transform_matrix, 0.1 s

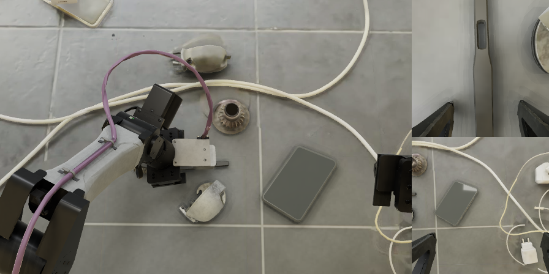R 269 -296 312, 46 -1 -89, 0 -100 1, 90. L 337 48 15, 2 -33 -94, -99 -10 2, 54. Camera 99 -16 949, 31 1 -95, 5 -100 0
right matrix: 0.886 0.000 0.464 0.269 0.005 -1.000 -0.009 -0.296 0.463 0.010 -0.886 0.312; gripper: 0.090
left matrix: 0.100 -0.995 0.020 0.337 -0.937 -0.101 -0.334 0.048 0.334 0.015 -0.943 0.015; gripper: 0.054

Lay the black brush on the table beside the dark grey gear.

left matrix: 0.102 -0.995 0.019 0.337 -0.938 -0.103 -0.332 0.048 0.332 0.016 -0.943 0.015; gripper: 0.014
